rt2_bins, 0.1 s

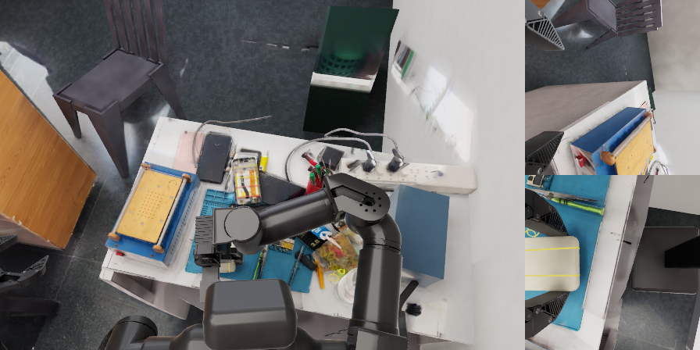R 253 88 38, 3 -3 -100, -5 100 -3, 75. L 266 557 129, 72 -39 -57, -48 -88 -1, 103. Camera 16 -36 1093, 43 2 -90, 2 -100 -1

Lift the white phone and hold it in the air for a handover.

0 131 119 132 126 129 140 119 128 128 128 128 128 128 0
